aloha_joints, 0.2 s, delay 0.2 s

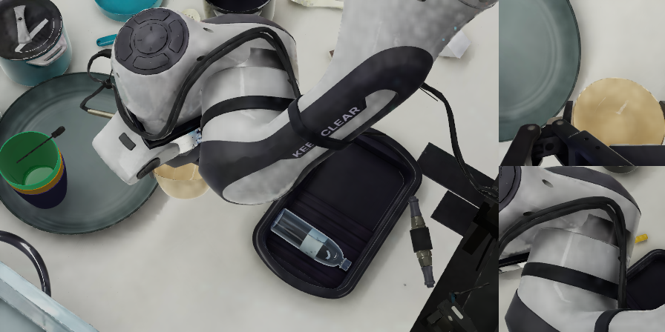R joints -19 34 30 -115 -33 143 -86, 587 104 93, 2 -6 -100, -87 -50 2, 83. Camera 301 405 1048, 21 -34 -92, -85 -53 0
[-0.328, 0.596, 0.518, -2.014, -0.584, 2.491, -1.503, 0.94]

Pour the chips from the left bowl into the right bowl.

[0.026, 0.480, 0.287, -2.176, -1.100, 2.526, -0.956, 0.49]
